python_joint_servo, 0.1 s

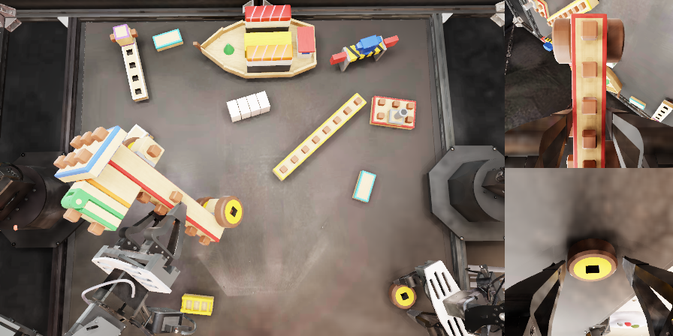R joints 61 -6 55 -20 30 -122, -215 -303 20, -10 25 -96, -94 -33 1, 58. L joints -39 -4 26 59 86 20, -30 133 234, 71 -45 -54, -1 76 -65, 31. Camera -29 15 697, 13 0 -99, -1 -100 0
right.servo_j([1.070, -0.101, 0.959, -0.347, 0.529, -2.137])
right.gripper.move(0.058)
left.servo_j([-0.687, -0.074, 0.448, 1.031, 1.494, 0.342])
left.gripper.move(0.031)

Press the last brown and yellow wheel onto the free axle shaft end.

right.servo_j([1.062, -0.089, 0.959, -0.343, 0.532, -2.148])
right.gripper.move(0.059)
left.gripper.move(0.000)
